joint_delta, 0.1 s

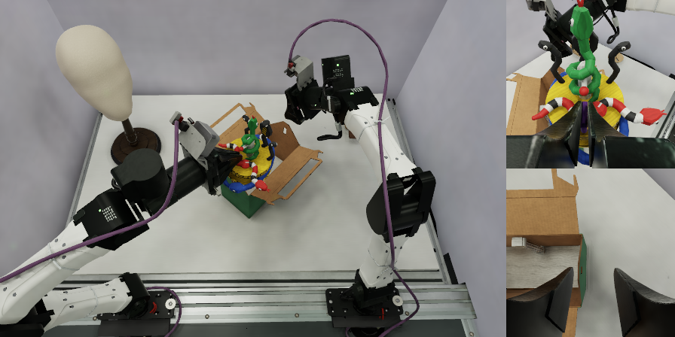R joints 13 108 107 -39 -26 -21, 478 -123 255, 56 59 -58, 73 -69 1, 45. L joints -55 57 71 -16 -4 -1, 211 29 414, 64 -77 -4, -77 -64 0, 7. Camera -154 3 952, 53 -1 -85, -1 -100 1

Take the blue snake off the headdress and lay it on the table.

R457547584414464446501 L450522469560469500493
